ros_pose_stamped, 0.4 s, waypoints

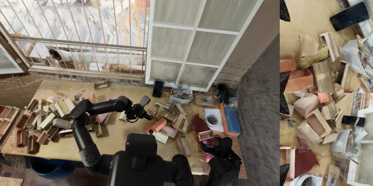R 263 -448 188, 75 30 -59, 36 -93 -2, 95. L 440 -43 164, 48 -42 -77, -67 -75 0, 95. Camera -161 -2 1272, 57 3 -82, 9 -100 3
right_pose: {position: {x: 0.2630, y: -0.4477, z: 0.1883}, orientation: {x: -0.876, y: -0.158, z: -0.446, w: 0.092}}
right_gripper: {position: 0.0946}
left_pose: {position: {x: 0.4398, y: -0.0432, z: 0.1638}, orientation: {x: 0.878, y: -0.336, z: 0.318, w: 0.120}}
left_gripper: {position: 0.0946}

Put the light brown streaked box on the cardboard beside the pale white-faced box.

left_pose: {position: {x: 0.4783, y: -0.0734, z: 0.1087}, orientation: {x: 0.887, y: -0.311, z: 0.324, w: 0.112}}
left_gripper: {position: 0.0942}
